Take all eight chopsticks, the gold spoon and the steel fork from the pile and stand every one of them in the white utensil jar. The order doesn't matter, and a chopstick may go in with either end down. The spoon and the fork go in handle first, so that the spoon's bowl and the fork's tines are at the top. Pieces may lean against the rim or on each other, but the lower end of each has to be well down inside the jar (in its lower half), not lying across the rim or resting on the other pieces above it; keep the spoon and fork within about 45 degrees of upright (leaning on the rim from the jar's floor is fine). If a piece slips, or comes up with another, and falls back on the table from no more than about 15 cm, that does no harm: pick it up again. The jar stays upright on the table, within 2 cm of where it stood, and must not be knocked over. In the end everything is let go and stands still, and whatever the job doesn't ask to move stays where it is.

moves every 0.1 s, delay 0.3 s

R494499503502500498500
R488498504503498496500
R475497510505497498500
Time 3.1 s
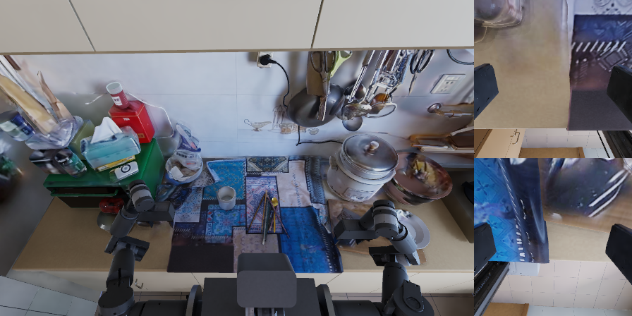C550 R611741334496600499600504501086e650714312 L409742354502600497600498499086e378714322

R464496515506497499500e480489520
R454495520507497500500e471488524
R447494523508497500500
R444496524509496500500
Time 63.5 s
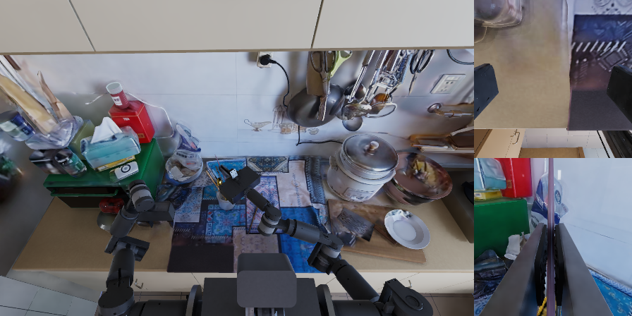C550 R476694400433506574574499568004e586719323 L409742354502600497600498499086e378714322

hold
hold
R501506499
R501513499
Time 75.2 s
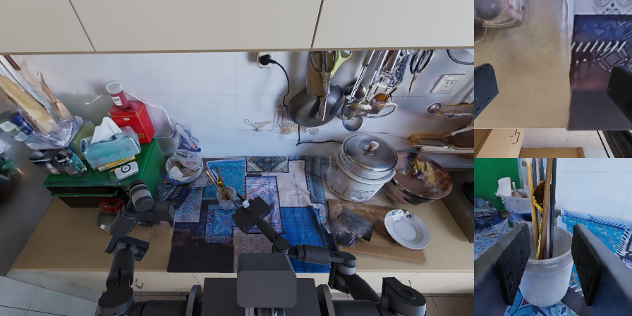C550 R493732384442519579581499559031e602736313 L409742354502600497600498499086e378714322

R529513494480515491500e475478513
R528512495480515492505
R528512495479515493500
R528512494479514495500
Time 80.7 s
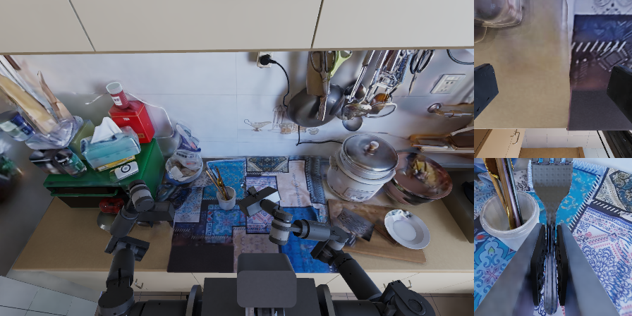C550 R503722385460562567586500552007e590712327 L409742354502600497600498499086e378714322

R463496519510494509494
R474499513506496506494
R484500507503498503494
R493501504
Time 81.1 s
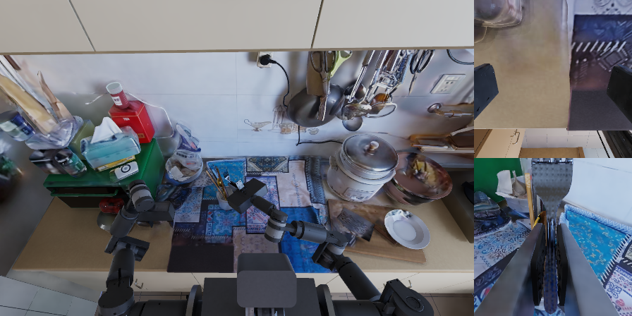C550 R485716393439539569575499566007e591717325 L409742354502600497600498499086e378714322

R498500500
hold
hold
hold
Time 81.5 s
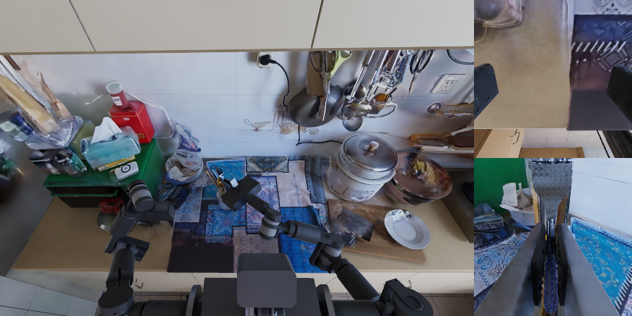C550 R479716396436533569573499568007e588718324 L409742354502600497600498499086e378714322

hold
R500505500
R501511499
R501522498
R502530498
R502533498
R502533498
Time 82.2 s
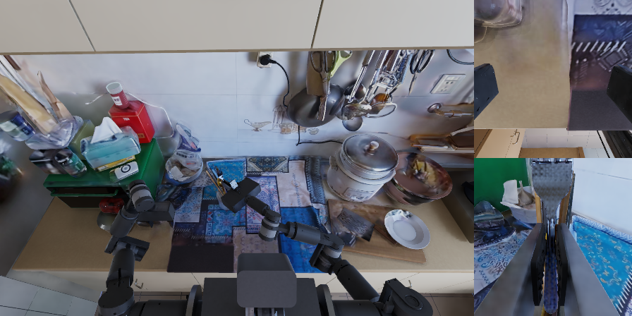C550 R479719395436533569573500568007e588720323 L409742354502600497600498499086e378714322

R502524498
R501516499e506503499
R500508499500500500526e505499502
R501502500501500499526
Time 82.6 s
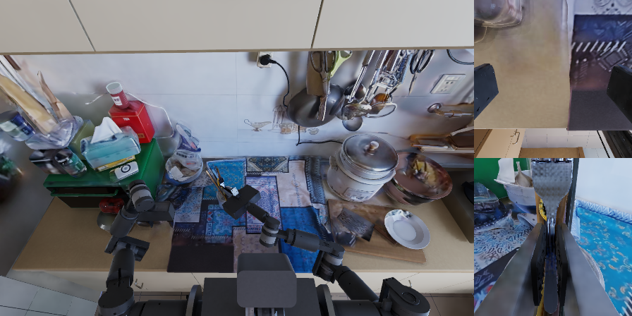C550 R480733394436533569573500568007e590727318 L409742354502600497600498499086e378714322

R500499500501500500511
hold
hold
hold
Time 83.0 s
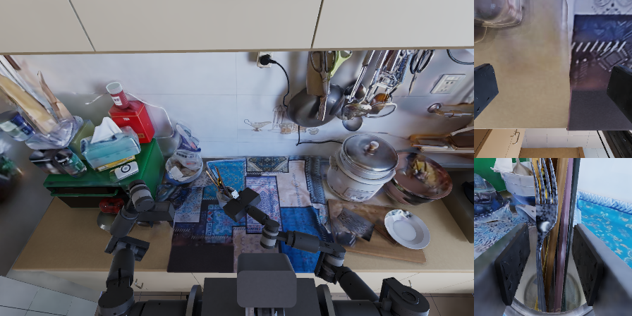C550 R480736394436533569573500568031e591728318 L409742354502600497600498499086e378714322

hold
hold
hold
hold
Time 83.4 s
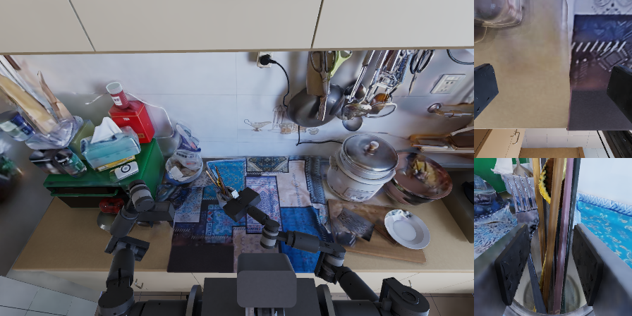C550 R480736394436533569573499568031e592728318 L409742354502600497600498499086e378714322

R505498496500500500505
R509496491499500500505
R519490481500502500516
R528485472500503500515
R529482469500502500518e522505499
R531484470500503499514e521503500
R522489479500502499508
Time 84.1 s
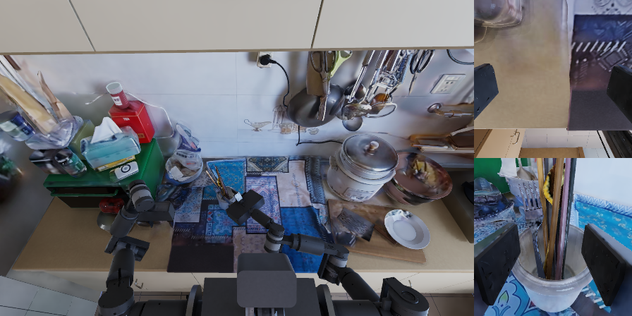C550 R485732387437533570574499567049e596730317 L409742354502600497600498499086e378714322

R513493488500501500505
R507497495
R502499499
hold
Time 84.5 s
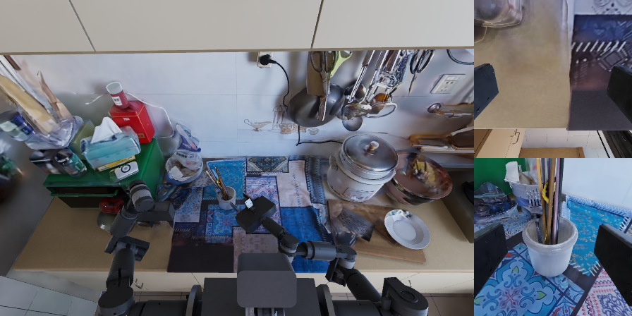C550 R496726377439533572576499565068e602732317 L409742354502600497600498499086e378714322

hold
hold
hold
hold
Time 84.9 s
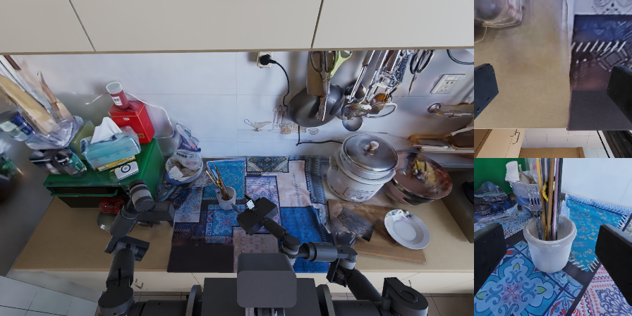C550 R497725376439533572576499565069e603732316 L409742354502600497600498499086e378714322

hold
hold
hold
hold
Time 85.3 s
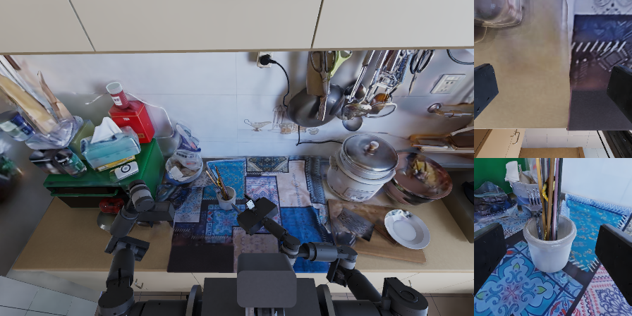C550 R497725376439533572576499564069e603732316 L409742354502600497600498499086e378714322

hold
hold
hold
hold
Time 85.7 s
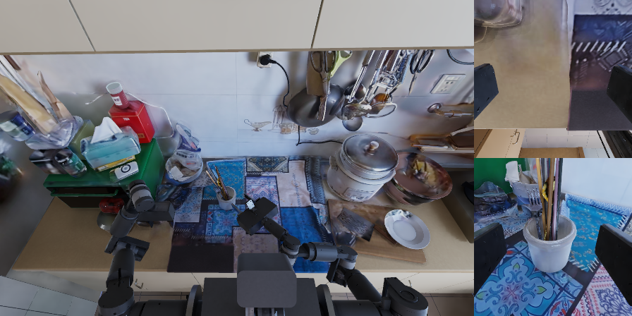C550 R497725376439533572576499565069e603732316 L409742354502600497600498499086e378714322

done
